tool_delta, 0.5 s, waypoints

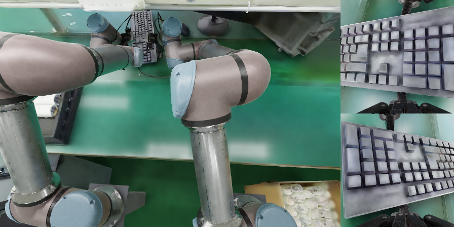R -89 741 720, -27 85 44, 5 -44 89, 0. L -250 744 700, 16 92 36, 16 33 -93, 0. Camera 768, -3 91 40, 100 3 0

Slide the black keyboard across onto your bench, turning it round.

R500476483502505492499 L513538483502498493500
